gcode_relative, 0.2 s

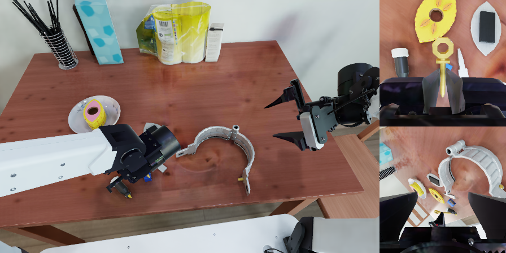R 278 -283 192, 41 62 -67, -70 -27 -67, 74. L 241 69 90, 44 15 -88, 56 -82 14, 7. Camera -35 -37 623, 59 -6 -80, -11 -99 0

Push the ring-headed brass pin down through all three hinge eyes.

T1 G91 G1 X0.0 Y0.0 Z0.0 A0.0 B0.0 C0.0 S73.6
T2 G91 G1 X5.7 Y3.0 Z5.2 A3.2 B-3.1 C-7.1 S0.0
